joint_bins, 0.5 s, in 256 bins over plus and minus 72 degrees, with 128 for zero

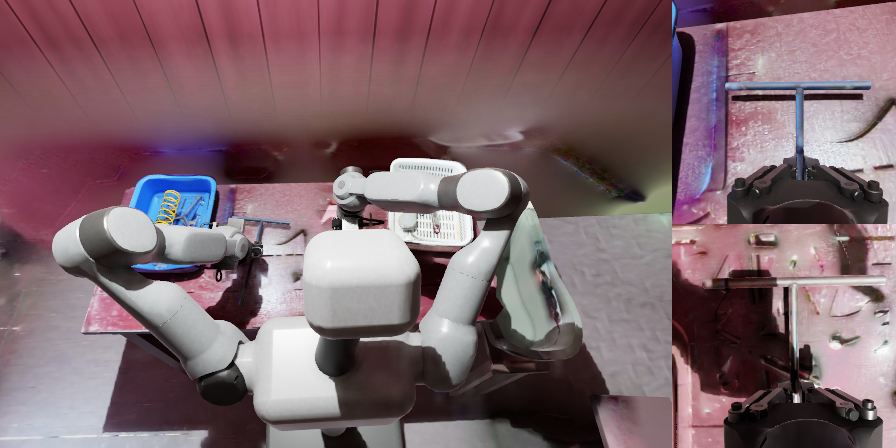R joints 71 70 -108 106 13 21 -52, 443 -65 38, 13 -1 -99, 1 100 -1, 10. L joints 86 66 -33 -131 -152 1 -16, 422 222 40, 49 -7 -87, -16 -99 -1, 9. Camera -178 12 1158, 51 -4 -86, -5 -100 1

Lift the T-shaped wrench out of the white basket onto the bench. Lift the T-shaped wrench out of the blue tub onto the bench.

125 128 128 128 126 126 128 71 134 122 125 129 132 127 123 71
